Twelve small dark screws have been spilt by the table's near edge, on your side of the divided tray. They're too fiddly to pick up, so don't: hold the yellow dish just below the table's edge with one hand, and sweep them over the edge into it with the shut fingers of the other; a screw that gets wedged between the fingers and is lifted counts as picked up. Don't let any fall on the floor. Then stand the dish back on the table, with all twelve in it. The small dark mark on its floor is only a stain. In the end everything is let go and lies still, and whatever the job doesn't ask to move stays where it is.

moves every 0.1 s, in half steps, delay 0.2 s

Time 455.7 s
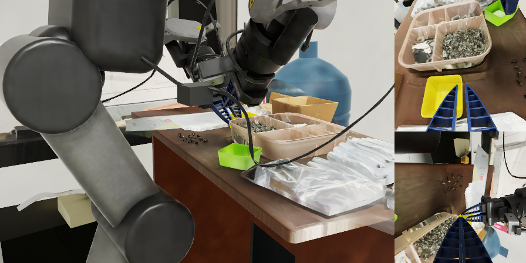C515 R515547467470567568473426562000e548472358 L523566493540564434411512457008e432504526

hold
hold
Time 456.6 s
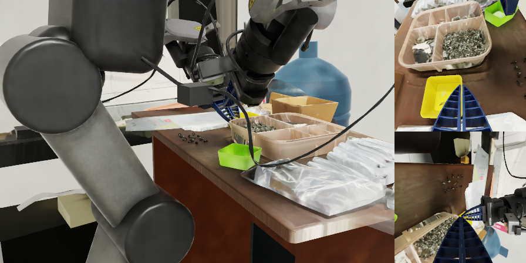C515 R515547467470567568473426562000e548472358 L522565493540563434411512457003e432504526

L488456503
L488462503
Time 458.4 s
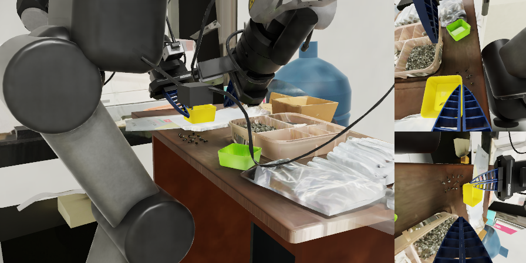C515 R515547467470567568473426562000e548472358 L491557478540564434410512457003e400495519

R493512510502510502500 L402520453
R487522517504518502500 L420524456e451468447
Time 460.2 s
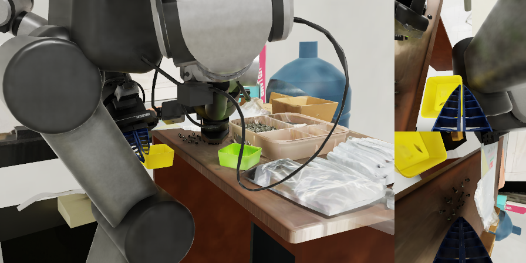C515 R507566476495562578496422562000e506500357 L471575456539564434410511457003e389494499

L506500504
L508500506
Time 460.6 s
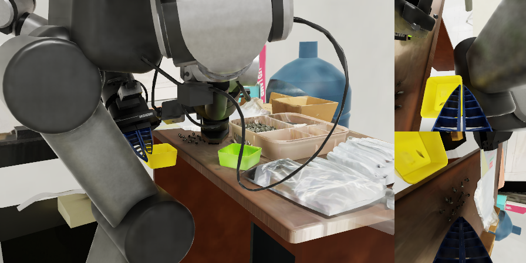C515 R507566477495562578496421562000e506500357 L473575457539564434410511457003e390495500

L504500502
L504502504
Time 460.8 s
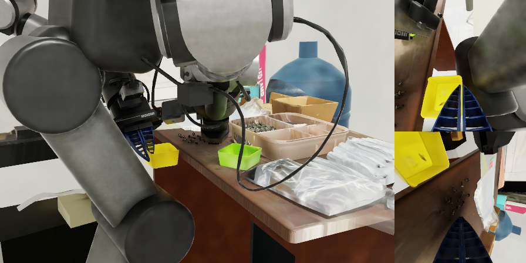C515 R507566477495562578496421562000e506500357 L474575457539564434410511457003e390495500

L506502504
L506500504
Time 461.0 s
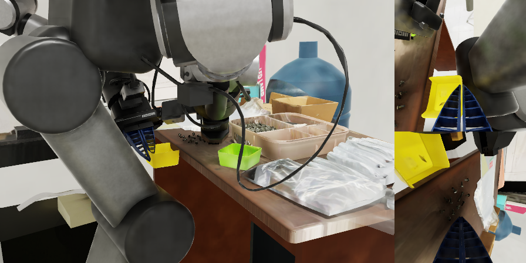C515 R507566477495562578496421562000e506500357 L474575457539564434410511457003e391495500

L508498504
L500500500
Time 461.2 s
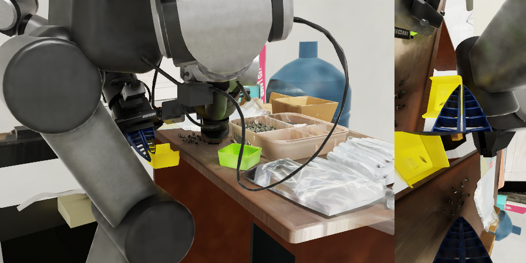C515 R507566477495562578496421562000e506500357 L474575458539564434410511458003e391496501

hold
hold
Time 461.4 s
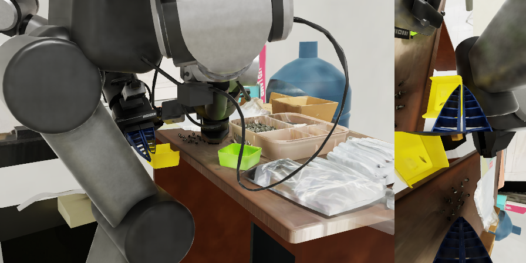C515 R507566477495562578496421562000e506500357 L474575458539564433410511458003e391496501

hold
hold
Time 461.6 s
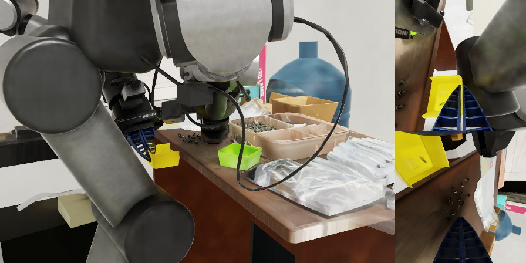C515 R507566477495562578496421562000e506500357 L474576458539564434410511458003e391496501

R500502500
R500504500
R500508500
R500510498e480504503
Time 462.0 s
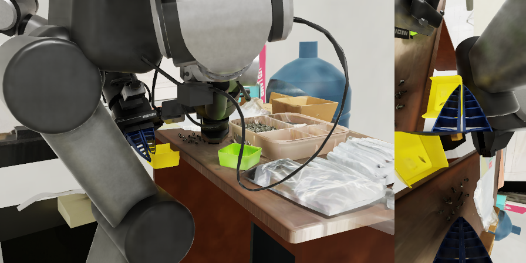C515 R507566477495562579496421561000e506500357 L474576458539564434410511457003e391496500

R500508498e476504503
R502510496
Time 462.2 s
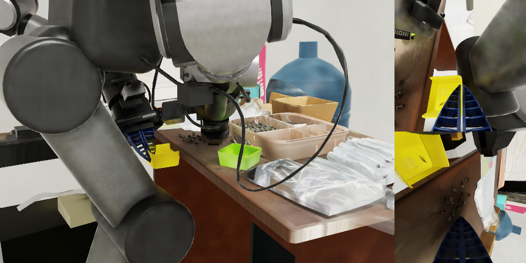C515 R507566477495561579496421561000e505501357 L474576458539564434410511457003e391496500

R502510498
R500508498
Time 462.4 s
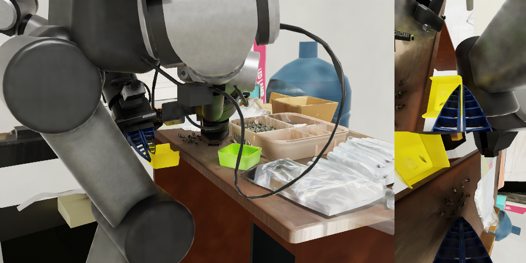C515 R507567477495561579496421561000e503501357 L474576458539564434410511457003e391496500

R500506500
R500508500e486504503
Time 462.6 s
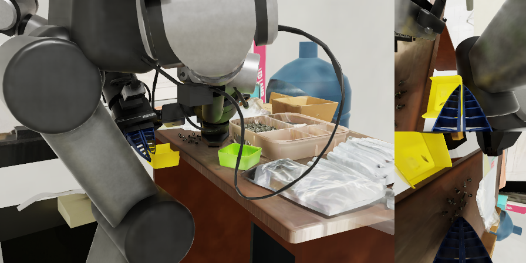C515 R507568477495562579496421562000e503501357 L474576458539564434410511457003e391496500

R500508500e484504503
R500510496
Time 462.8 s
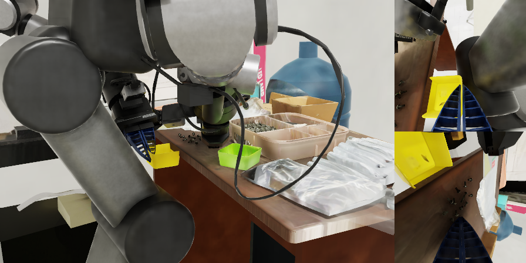C515 R507568477495561579496421561000e503501358 L474576458539564434410511457003e391496500

R500512496
R500500500500500500500
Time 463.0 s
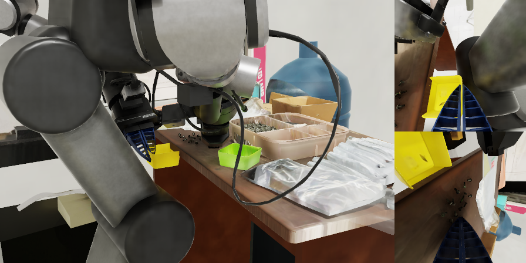C515 R507568477495561579496421561000e501502358 L474576458539564434410511457003e391496500

R500500500
hold
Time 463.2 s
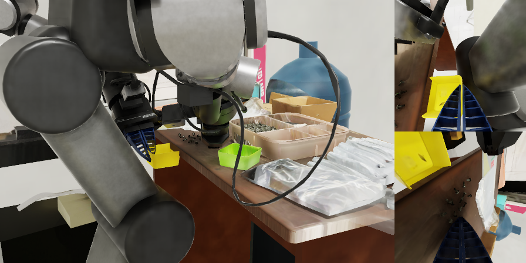C515 R507568478495561579496420560000e501502358 L474576458539564434410511457003e391496500

hold
hold
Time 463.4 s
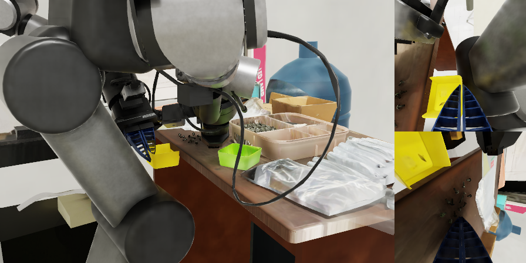C515 R507568478495561579496421561000e501502358 L474576458539564434410511457003e391496500

R498502496 L500498496500502500498
R494502492496500500500 L502496494
R481502485496488500500 L500498494
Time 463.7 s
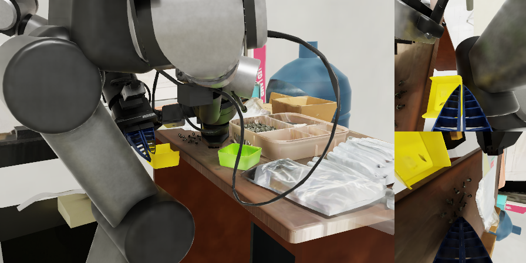C515 R507568477495561579496421561000e501502358 L474575457539564434410511457003e391496500

R469502482500478502500
R465502480500472500500
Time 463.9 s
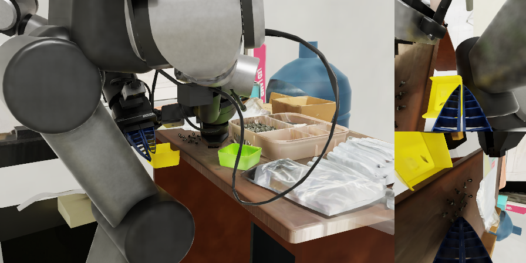C515 R506568477494562578495421562000e502501358 L474575457539564434410511458003e391496500

R463502478498470498500
R459502482500468498500
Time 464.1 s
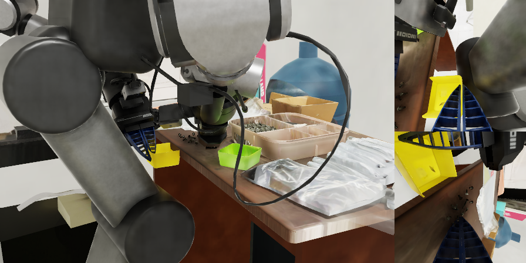C515 R502568475487561578491421561000e508500357 L474575457539564434410511458003e391496500

R457502484500468498500
R461504484498474498500
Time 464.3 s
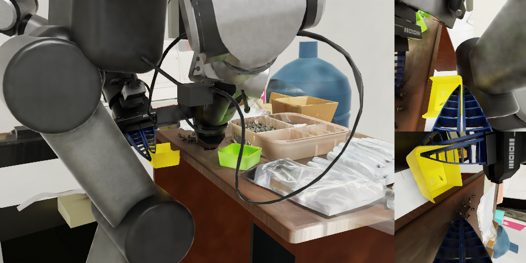C515 R498568473479562576484421559000e515498357 L475575457539564434410511458003e391496500

R461504486500480500500
R461502486500488500500
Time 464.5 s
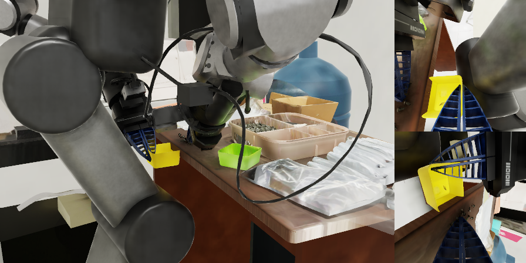C515 R494568471471562573478421557000e521496358 L474575457539564433410511458003e391496500

R467504484
R471502484
